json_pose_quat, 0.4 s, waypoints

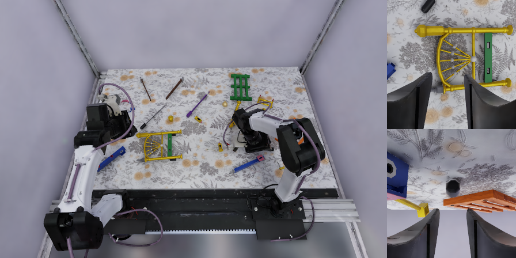R 265 -303 44, 2 -45 -89, 100 2 1, 31. L 273 276 181, 70 -21 -68, 0 -96 29, 36. Camera -180 10 949, 51 2 -86, 0 -100 -2
{"right": {"position": [0.265, -0.303, 0.044], "rotation": [0.167, 0.682, 0.694, -0.158], "gripper": 0.031}, "left": {"position": [0.273, 0.276, 0.181], "rotation": [0.135, 0.915, 0.055, 0.376], "gripper": 0.036}}

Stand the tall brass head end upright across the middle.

{"right": {"rotation": [0.168, 0.682, 0.694, -0.157]}, "left": {"position": [0.250, 0.245, 0.134], "rotation": [0.219, 0.903, 0.316, 0.192]}}
